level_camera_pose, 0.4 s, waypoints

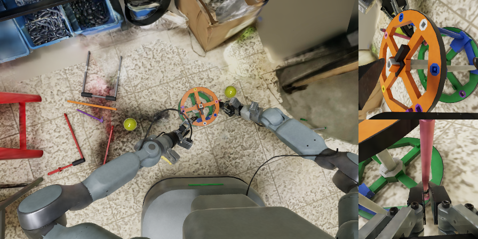R 283 1047 135, -74 60 30, 46 14 88, 8. L 154 948 23, 69 60 41, -27 74 -62, 100. Camera 1105, 9 100 5, 100 -9 0
R571762284426560530546514588008 L538737256569560541473574438100

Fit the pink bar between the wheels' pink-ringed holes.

R571763283427562530547513588000 L538737256569559541473574439100
